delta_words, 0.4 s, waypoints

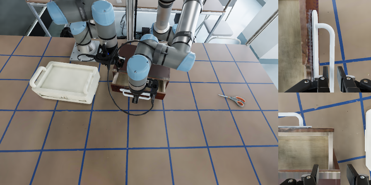R -109 554 468, 0 100 0, -99 0 15, 48. L 26 629 342, 3 98 17, -16 17 -97, 19. Camera 809, 5 86 50, 100 -6 0

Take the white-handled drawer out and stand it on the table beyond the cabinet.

R down 8 tipaway 0 open 1 L right 35 up 52 away 16 tipnear 2 cw 19 tipleft 2 open 6
